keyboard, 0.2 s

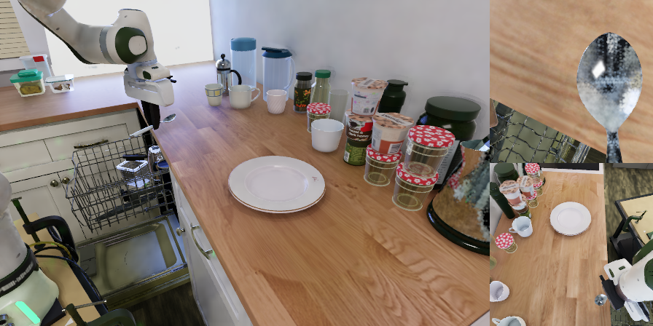R -312 383 883, -1 100 -2, 81 0 -58, 13. Camera 445, -1 52 85, 100 2 0

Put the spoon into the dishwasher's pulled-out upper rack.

> a30 f1 e5 x13
